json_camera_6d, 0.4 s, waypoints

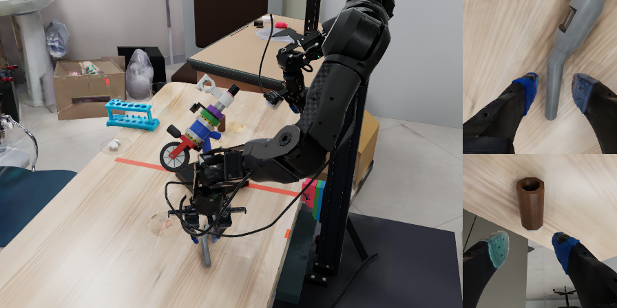R 213 -120 1497, 25 75 61, -42 -49 76, 39. L -59 192 1078, -11 82 57, 98 -1 21, 31. Camera 776, 0 -84 -55
{"right": {"position": [0.213, -0.120, 1.497], "rotation": [-0.871, 0.450, -0.196, -0.423, -0.487, 0.764], "gripper": 0.039}, "left": {"position": [-0.059, 0.192, 1.078], "rotation": [-0.177, -0.579, 0.796, 0.978, -0.015, 0.207], "gripper": 0.031}}

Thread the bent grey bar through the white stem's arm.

{"right": {"position": [0.213, -0.120, 1.497], "rotation": [-0.871, 0.451, -0.196, -0.423, -0.486, 0.764], "gripper": 0.039}, "left": {"position": [-0.059, 0.199, 1.084], "rotation": [-0.167, -0.579, 0.798, 0.980, -0.010, 0.198], "gripper": 0.000}}
